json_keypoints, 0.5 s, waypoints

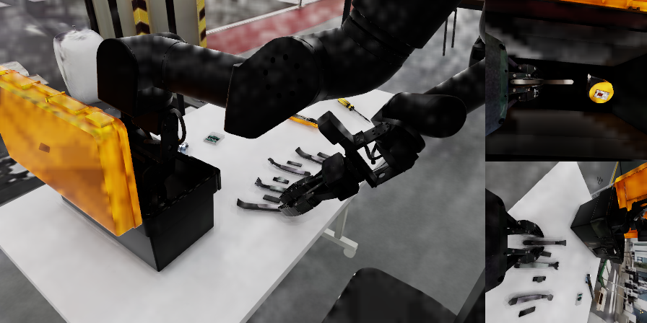R 257 141 23, 65 39 -65, 52 -86 1, 23. L 454 349 30, 13 6 -99, 7 -100 -5, 12. Camera -36 663 544, 51 -65 -57, -79 -62 0
{"right": {"points": [178.9, 94.8, 100.8, 246.1, 160.1, 22.7, 268.6, 122.9, 23.1]}, "left": {"points": [437.7, 341.9, 148.5, 454.8, 333.4, 28.9, 452.5, 365.1, 30.6]}}

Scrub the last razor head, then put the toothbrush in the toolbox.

{"right": {"points": [177.3, 92.8, 98.4, 243.9, 157.5, 19.3, 266.8, 120.0, 20.0]}, "left": {"points": [438.5, 341.8, 141.6, 455.4, 326.2, 21.6, 452.1, 372.2, 24.0]}}
